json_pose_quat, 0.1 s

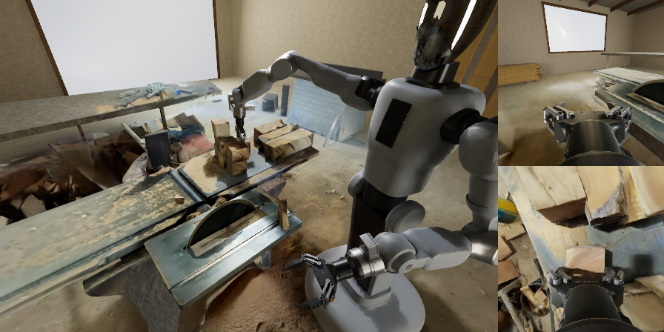R 370 -740 51, -3 -1 -100, 2 100 -1, 84. L 546 220 117, 96 -15 -24, -16 -99 -2, 102. Camera 761 528 720, -28 -80 -53, -94 33 0
{"right": {"position": [0.370, -0.740, 0.051], "rotation": [0.013, -0.010, -1.000, 0.005], "gripper": 0.084}, "left": {"position": [0.546, 0.220, 0.117], "rotation": [0.042, 0.786, -0.067, 0.613], "gripper": 0.102}}

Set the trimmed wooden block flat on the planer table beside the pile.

{"right": {"position": [0.372, -0.741, 0.048], "rotation": [0.010, -0.010, -1.000, 0.005], "gripper": 0.043}}
